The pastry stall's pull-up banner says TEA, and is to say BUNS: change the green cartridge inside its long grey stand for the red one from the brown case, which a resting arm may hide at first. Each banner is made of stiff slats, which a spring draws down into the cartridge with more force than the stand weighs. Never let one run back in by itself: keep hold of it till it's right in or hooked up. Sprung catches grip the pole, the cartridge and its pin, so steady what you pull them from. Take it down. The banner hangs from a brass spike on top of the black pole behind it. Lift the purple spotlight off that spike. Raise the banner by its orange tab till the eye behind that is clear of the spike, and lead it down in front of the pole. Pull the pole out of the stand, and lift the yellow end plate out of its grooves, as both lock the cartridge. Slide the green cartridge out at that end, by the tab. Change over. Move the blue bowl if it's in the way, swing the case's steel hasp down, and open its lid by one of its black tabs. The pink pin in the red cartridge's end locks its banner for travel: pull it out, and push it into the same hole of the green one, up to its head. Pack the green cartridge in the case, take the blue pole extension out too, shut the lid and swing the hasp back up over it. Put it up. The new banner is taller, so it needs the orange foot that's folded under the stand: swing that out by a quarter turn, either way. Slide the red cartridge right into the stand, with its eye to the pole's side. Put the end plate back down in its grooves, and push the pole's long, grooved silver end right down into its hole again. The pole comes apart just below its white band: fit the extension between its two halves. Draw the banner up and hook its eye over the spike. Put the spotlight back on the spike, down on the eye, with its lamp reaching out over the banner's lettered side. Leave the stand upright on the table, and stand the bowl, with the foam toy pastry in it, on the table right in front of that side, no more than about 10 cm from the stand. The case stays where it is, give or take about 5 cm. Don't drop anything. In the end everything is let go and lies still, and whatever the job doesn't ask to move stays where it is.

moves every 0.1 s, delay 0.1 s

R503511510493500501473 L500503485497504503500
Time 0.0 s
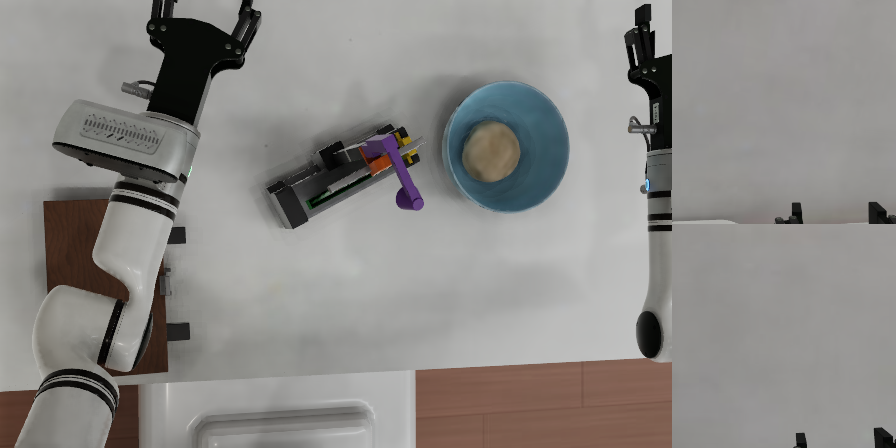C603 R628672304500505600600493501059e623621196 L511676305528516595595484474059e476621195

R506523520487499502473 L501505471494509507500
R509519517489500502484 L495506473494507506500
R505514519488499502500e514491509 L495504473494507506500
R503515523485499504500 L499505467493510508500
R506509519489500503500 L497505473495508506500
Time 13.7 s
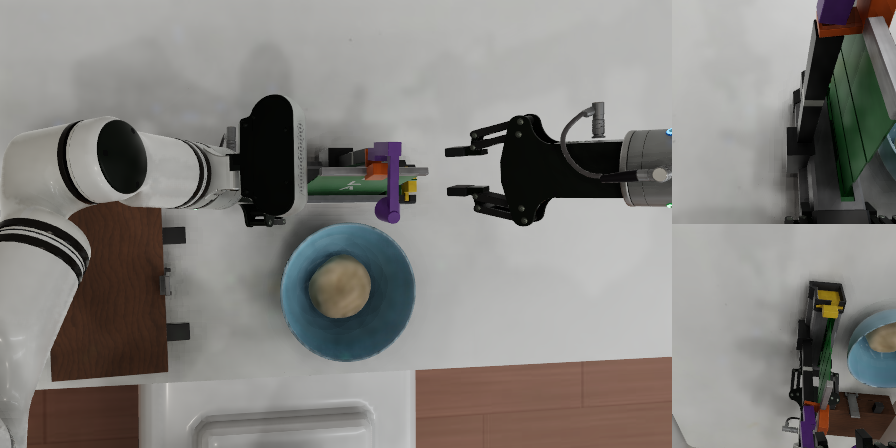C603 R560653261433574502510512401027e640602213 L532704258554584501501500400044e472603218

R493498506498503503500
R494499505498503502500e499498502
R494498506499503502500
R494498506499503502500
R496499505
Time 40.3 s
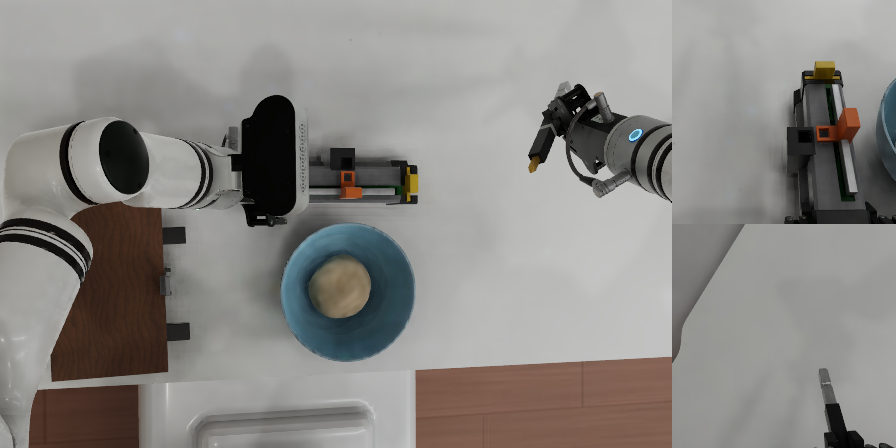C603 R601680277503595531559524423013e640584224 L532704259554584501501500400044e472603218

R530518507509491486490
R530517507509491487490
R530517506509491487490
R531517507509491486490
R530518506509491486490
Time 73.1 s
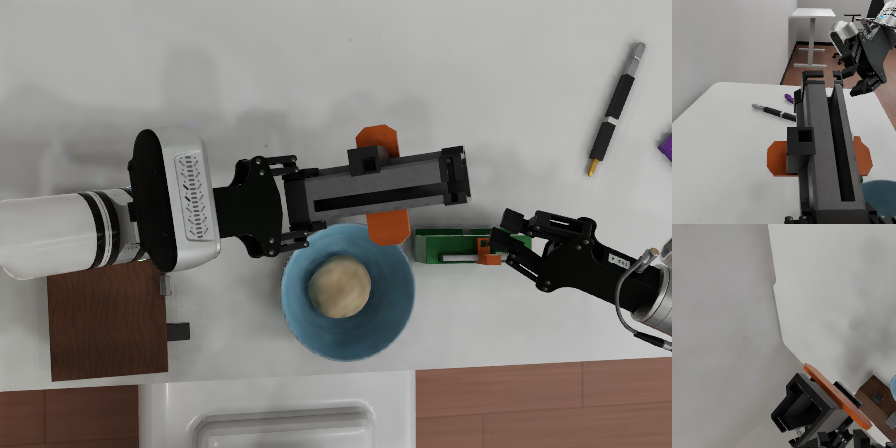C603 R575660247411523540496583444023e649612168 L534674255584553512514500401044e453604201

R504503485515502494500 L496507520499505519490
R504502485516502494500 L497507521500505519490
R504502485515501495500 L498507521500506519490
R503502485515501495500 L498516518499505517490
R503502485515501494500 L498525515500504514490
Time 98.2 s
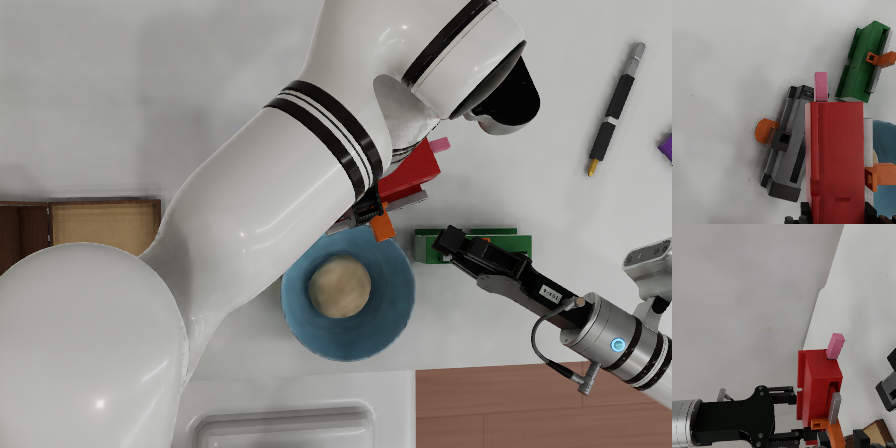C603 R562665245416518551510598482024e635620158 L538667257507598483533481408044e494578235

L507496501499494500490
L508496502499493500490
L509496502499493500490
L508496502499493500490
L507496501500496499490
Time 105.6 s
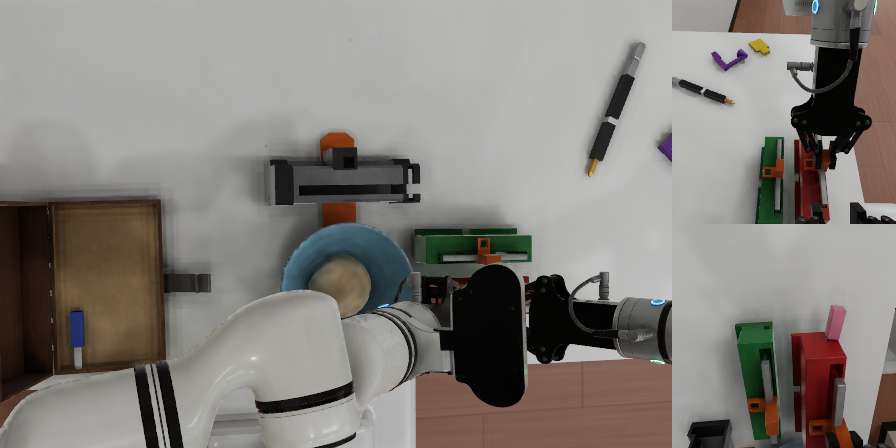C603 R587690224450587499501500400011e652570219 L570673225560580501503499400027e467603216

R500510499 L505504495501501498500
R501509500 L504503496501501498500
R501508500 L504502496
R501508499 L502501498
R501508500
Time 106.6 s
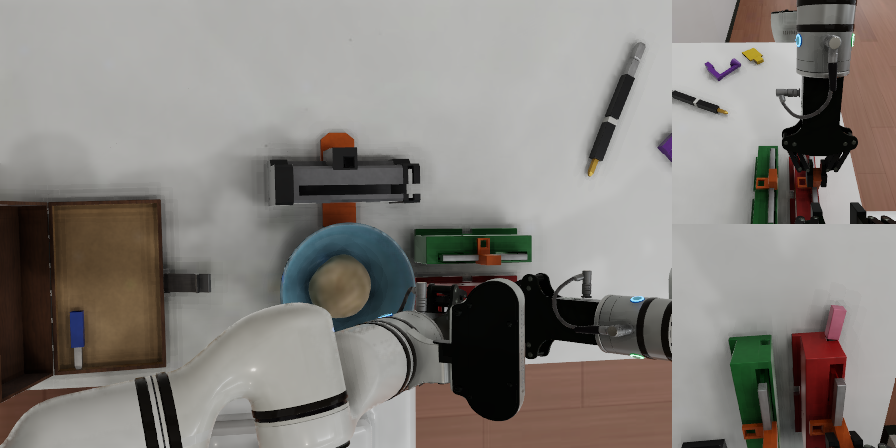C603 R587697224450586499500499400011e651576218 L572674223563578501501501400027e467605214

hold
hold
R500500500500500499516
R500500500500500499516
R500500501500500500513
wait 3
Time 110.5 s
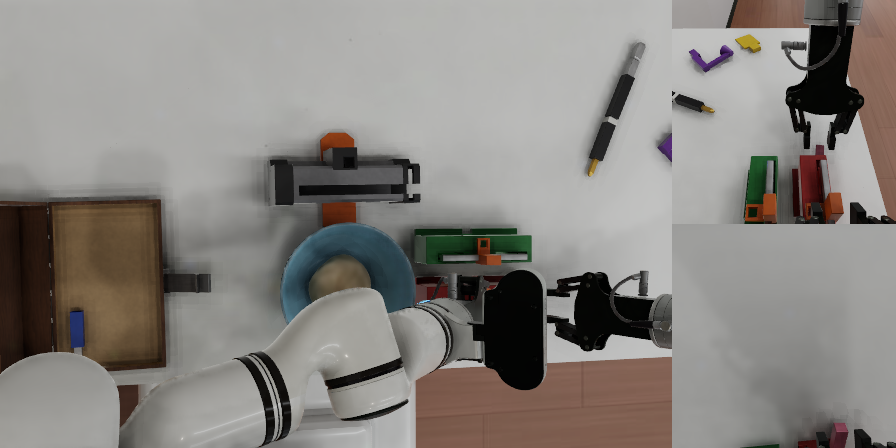C603 R611707223457590501497500400025e658581209 L587693224563578501501501400027e485612214

R496506502500497500500 L504504499e504496505
R497505501 L504504499e504495506
R497506500 L504504501
R497507500 L504505500
R497505499 L504503498
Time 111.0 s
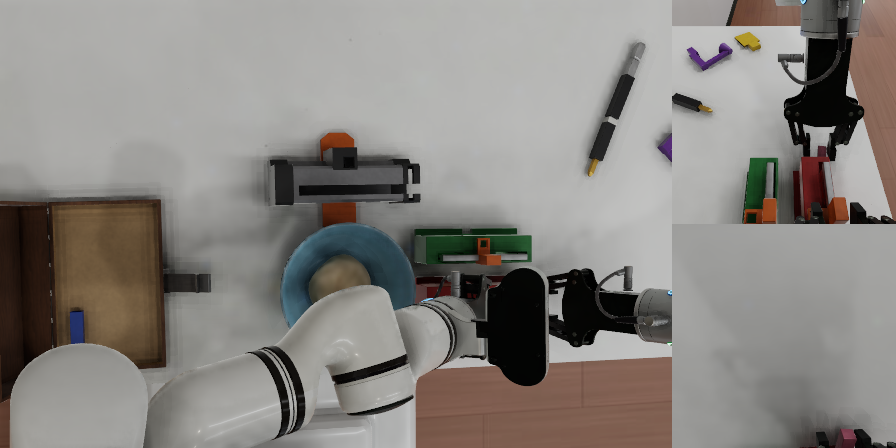C603 R609711224457590500501500400025e655584211 L589696224563578501501501400027e487611215

R498502499500500500475 L503501498500500499473
R500501500500500500475 L502500499500500499473
R500501500500500500487 L500501499500500500486e501498503
R500500500500500500491 L500501500500500500490
R500500500500500500491 L499501500501500500490
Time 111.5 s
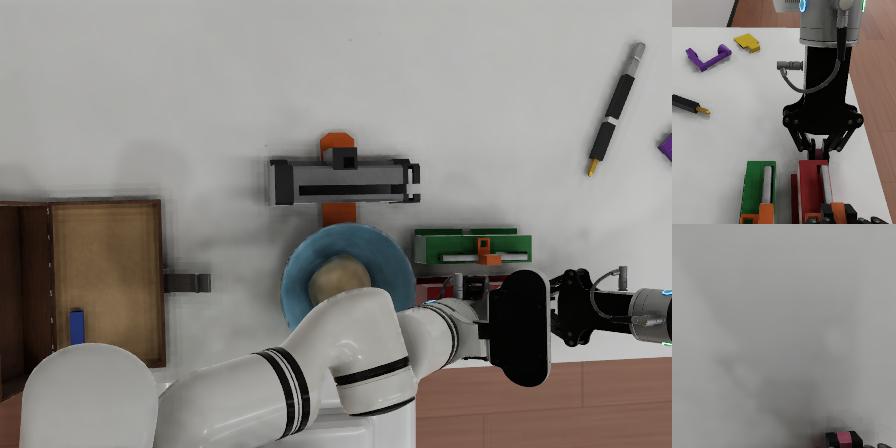C603 R609712224457590499501500400011e655586211 L590696224563577501501500400011e488611215

R500500500500500500491 L499501500500500500490
hold
hold
hold
hold
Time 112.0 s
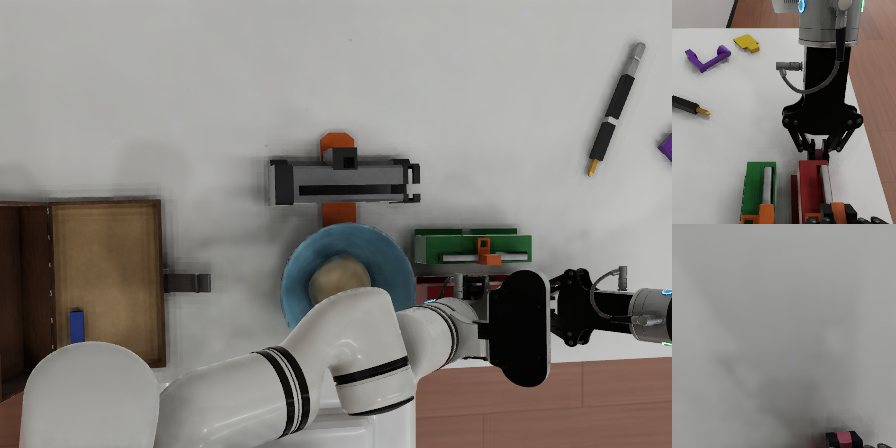C603 R608712224457590499501500400010e655586211 L590696224564577501501500400011e488611215

R503500500
R507500500
R514500500
R520500501
R514499511
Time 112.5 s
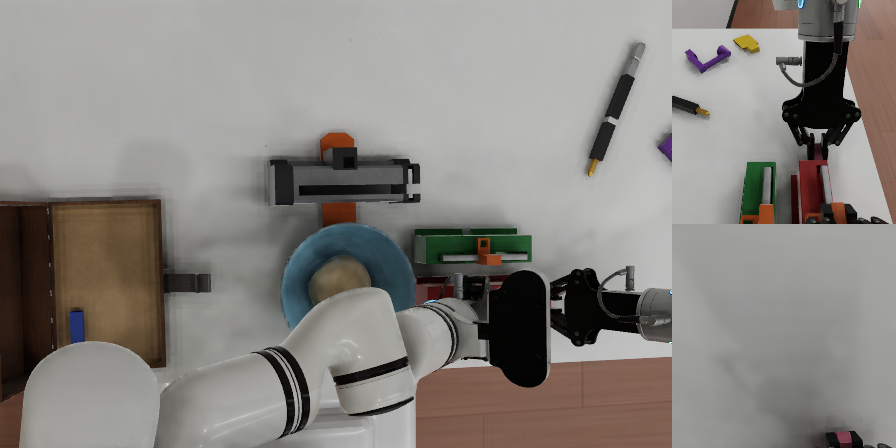C603 R612712224457590499501500400010e655586210 L590696224564577501501500400011e488611215

R506498523
R498497531 L499500500500500501516
R496496532 L499500500500500501516
R494499525 L500500500501500500513
R493503519 L503498501
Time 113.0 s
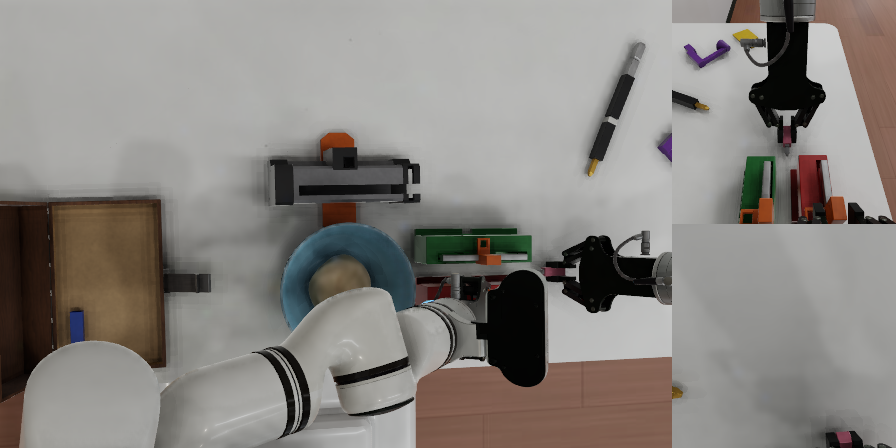C603 R615711235457590499501500400010e652587213 L589697224562578501501501400025e488610216

R493502509 L494488499e490494505
R496500505 L486478499e479490507
R498499502 L483481513
R499500502 L486488521
R499499502 L490491522
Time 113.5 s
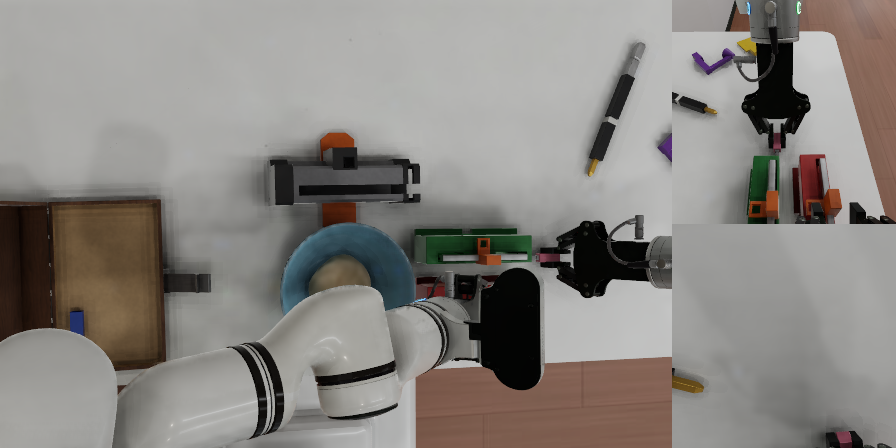C603 R614712238457590499501500400010e649589215 L585690226563578501501501400026e483607219

R499499502 L494495513
R499499502 L498498512
L499500513
L499500514
L498500511
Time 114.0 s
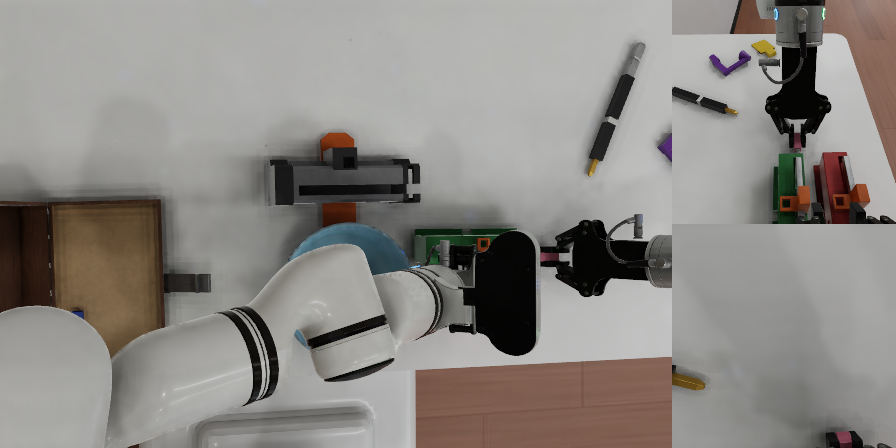C603 R613712238457590499501500400010e649589215 L583688233563578501501501400026e482602223

L499500509
L499500509500500501500
L500500508
L500500508
L500500505
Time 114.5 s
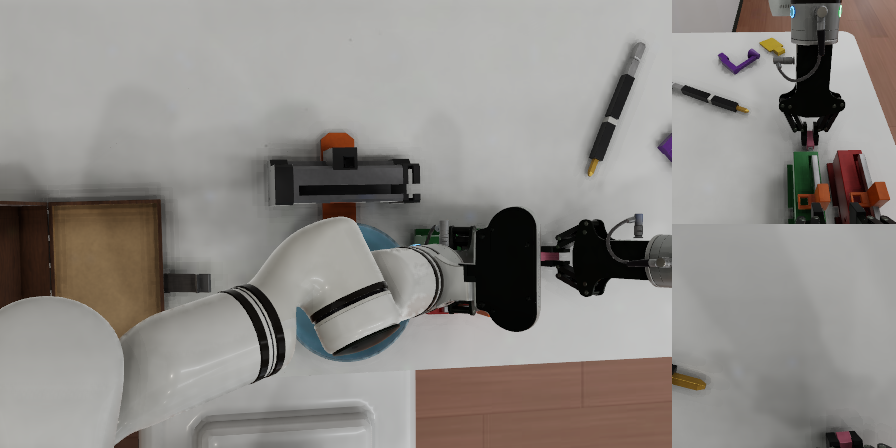C603 R613712238457590499501500400010e649589215 L583688237562578501501501400026e484601224

hold
hold
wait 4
L505507500
L509512500499500499500
L511511498
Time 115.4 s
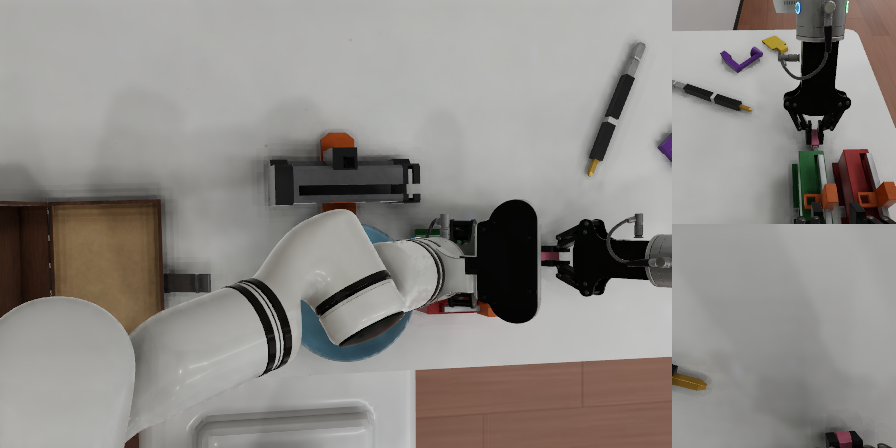C603 R613712238457590499501500400011e649588215 L584690238562578501500502400026e485601224

L508508499
L507507499
L506506500
L505505499
L503503499
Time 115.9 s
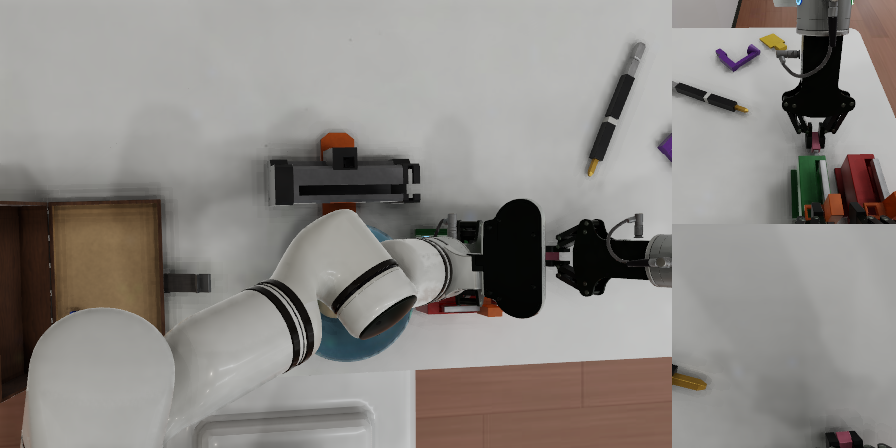C603 R613712238457590499501500400011e649588215 L587694238563578501501500400026e490604222

L504503500
L505504500e507499501
L505505499e508499501
L503503500
L501501500500500500474
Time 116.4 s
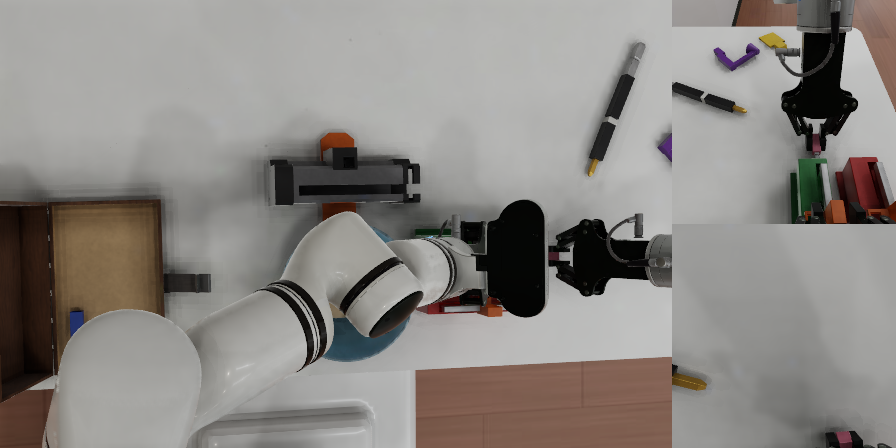C603 R613712238457590499501500400011e649588215 L589696238563578501501500400026e493605221

L501500500500500500474
L501500500500500500486
L500500500500500500490
L500500500500500500490
L500500500500500500490
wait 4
R499501500500500499490
R497502500500501498490
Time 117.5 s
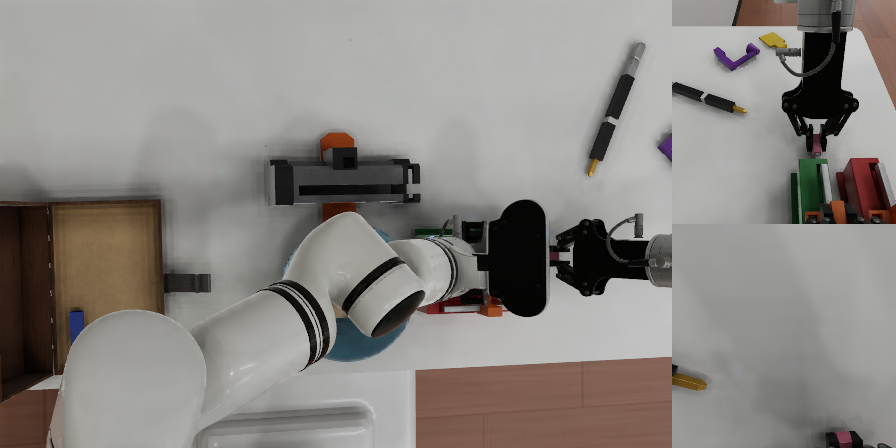C603 R613712238457590500501500400011e649588215 L589696238563578501501500400011e494605221

R496501499
R496500499
R497500499
R497501499
R498501499
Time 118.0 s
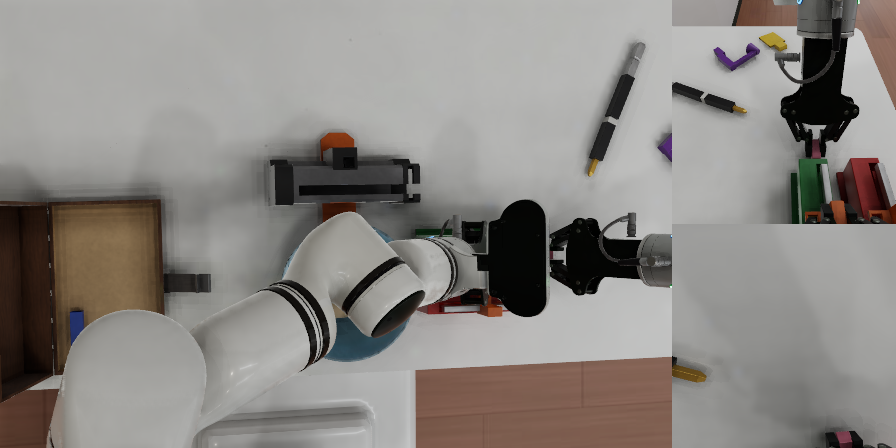C603 R611712239458591500500500400011e649588216 L589696238563578501501500400011e494605221

hold
hold
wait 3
R496500499
R494500499
R492500499
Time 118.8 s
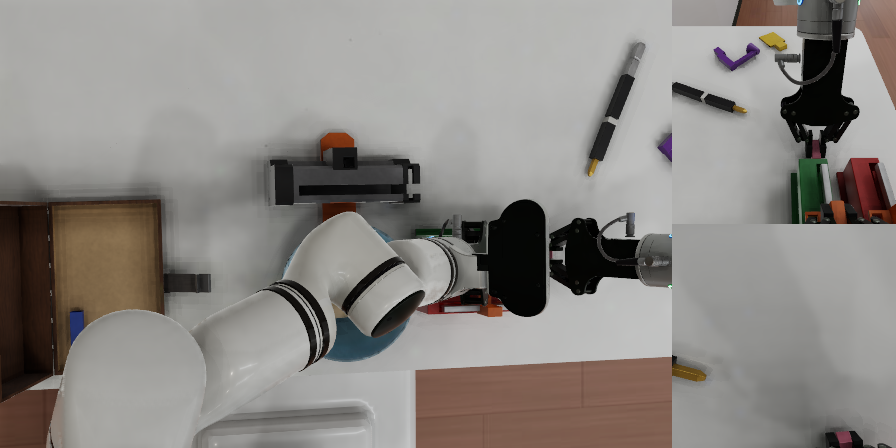C603 R611712239459591500500500400011e648587217 L589696238563578501501500400011e493605221

R490500499
R488500498
R486499498
R486499498
R487498498
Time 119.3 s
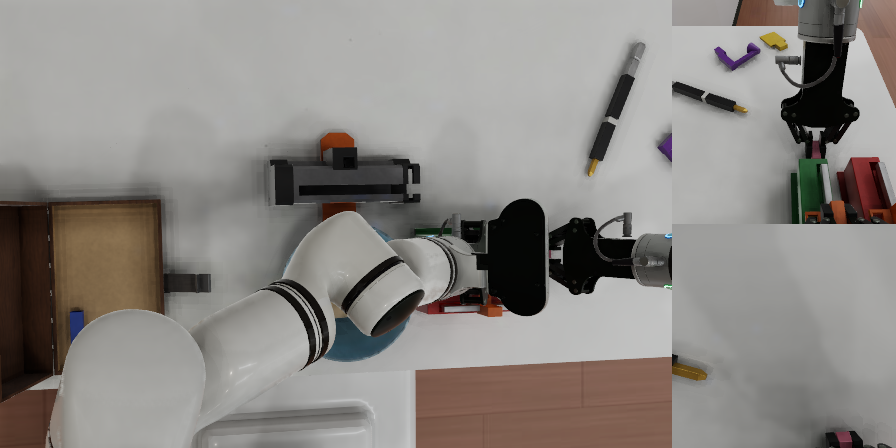C603 R611712239461592500500500400011e648587217 L589696238563578501501500400011e493605221

R488498498
R488498498
R488498498
R488498498
R488498498
R488498498
R491498498
R494497499
R497497499
R503499499 L500501498
R503499499
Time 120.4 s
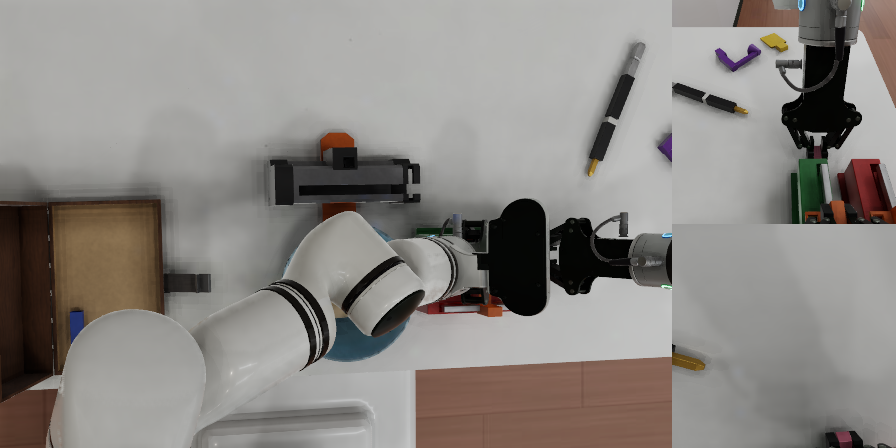C603 R609712239459591500501500400011e648587217 L589696238563577501501500400011e493605221

R502499500
hold
hold
hold
hold
hold
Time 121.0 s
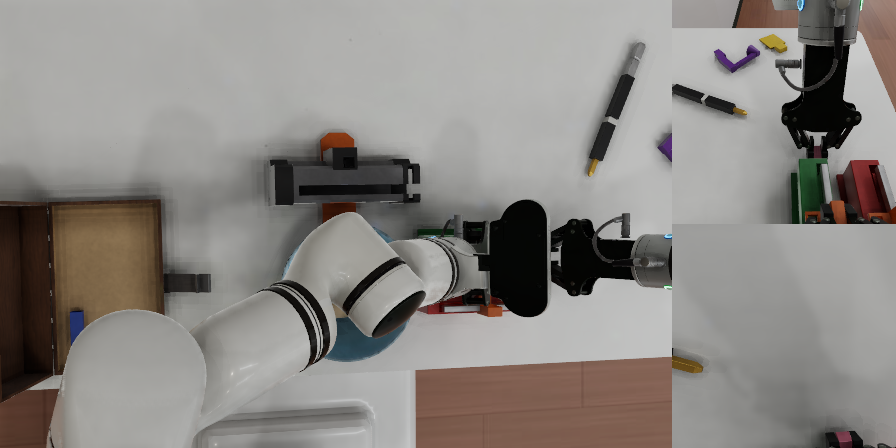C603 R610712238458591500500500400011e648587217 L590696238563577501501500400011e494605221

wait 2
R498500500
R496500500
R495500499
R494500499
R493500499
R493501499
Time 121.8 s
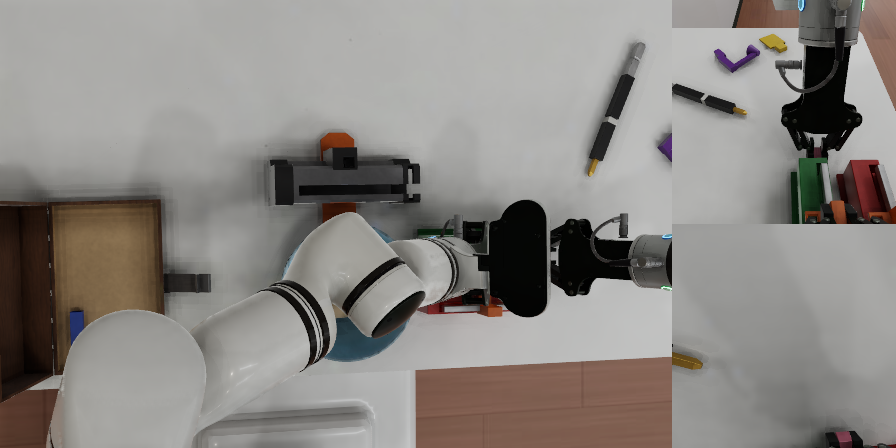C603 R609712238459591500500500400011e648587217 L590696238563577501501500400011e493605221

R493500499
R494500499
R494500499
R494500499
R494500499
R495499499
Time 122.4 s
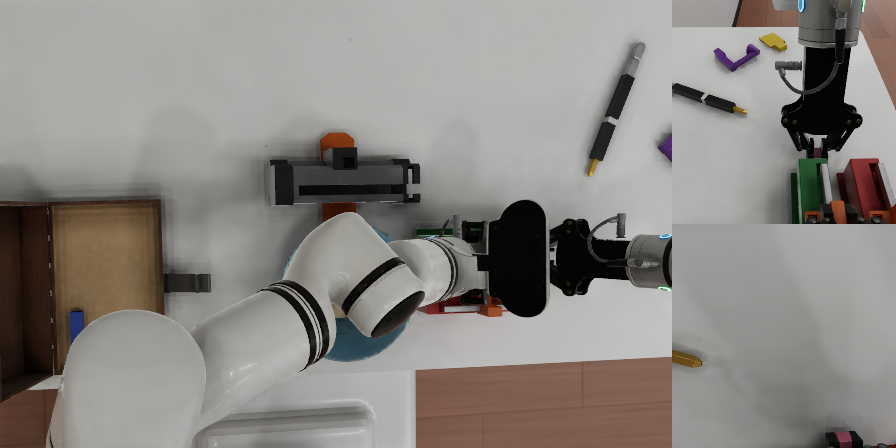C603 R608712239459591500500500400011e648587218 L589696238563578501501500400011e493605221

R496499499
R496499499
R494499499
R493499499
R493499499
R493499499
R494499499
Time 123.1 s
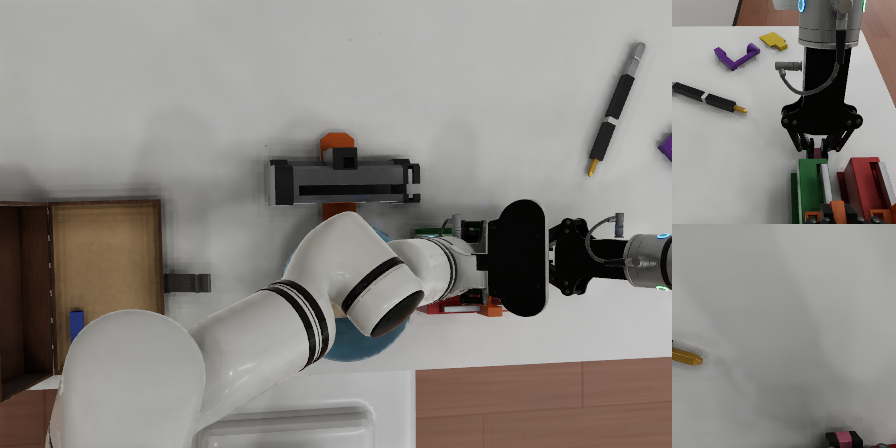C603 R608712239460591500500500400011e647587218 L589696238563578501501501400011e493605221

R494499499
R494499499
R494499499
R494499499
R494499499
R497499500500500500518 L501500499500500500516
R500499500500500500518 L500500500500500500516
R501500500500500500515 L501499500500500500513
R505501500 L503497502
R511488499 L493485502
R518476499 L483474501
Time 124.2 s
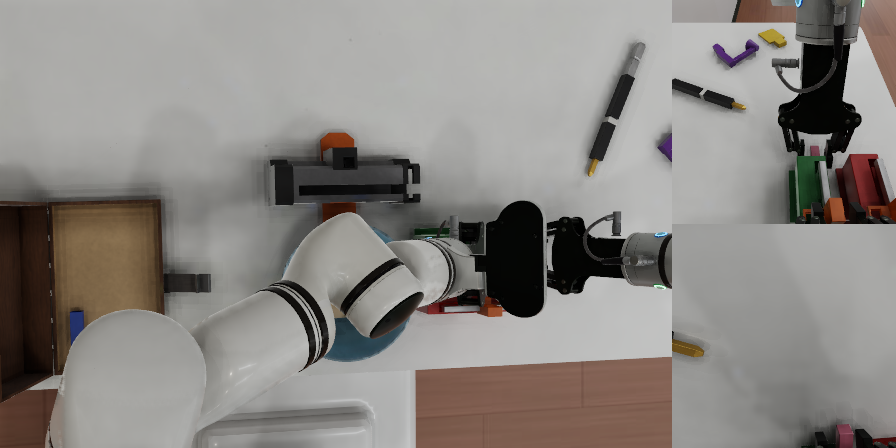C603 R607711239458591500500500400028e647585218 L588696237562578500501499400026e492603222

R505466503501500501500 L471466507498497505533
R486462501500500503500 L465463509495494510533
R473460500500499505500 L463459512496495512521
R471461501501499504500 L462458512494493514505
R477476502501500503500 L468463511494493512500
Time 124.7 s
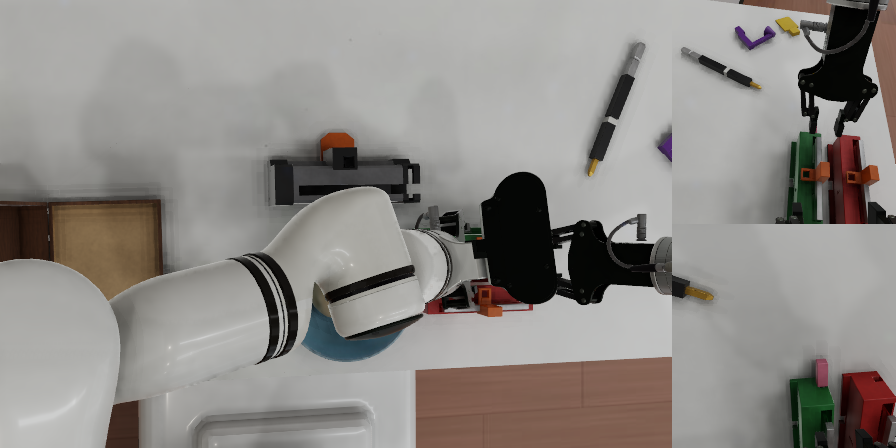C603 R600692238453588499500499400028e651572219 L573679240551586498512491401058e483586231

R485491502 L474468510495495509500
R489497501500500501500 L474472508495494509500
R492499499 L485482506498496506500
R498501499 L485483508497497506500
R502501500 L480478509494495508500
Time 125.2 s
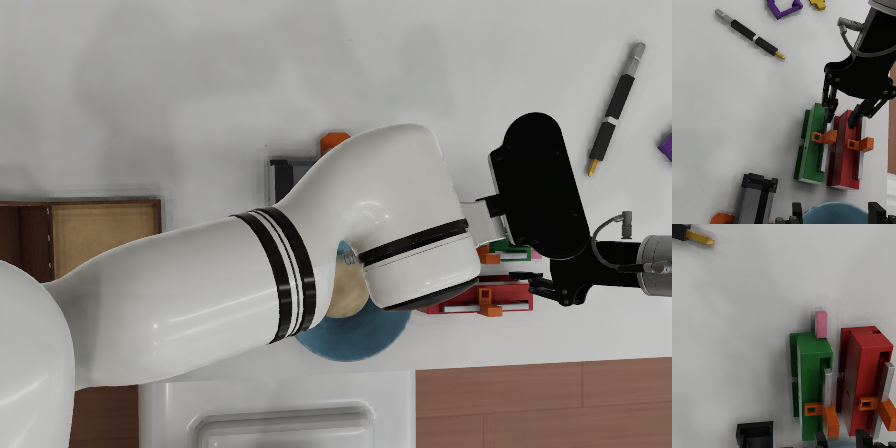C603 R592687239450586499501499400028e650568221 L562666244538592496522487403059e481572235

R502501500 L477473516495493509500
R503501500 L486483510498496505500
R503501500 L487485513497496505500
R502501500 L481482516495494508500
R502501500 L482479521495493508500
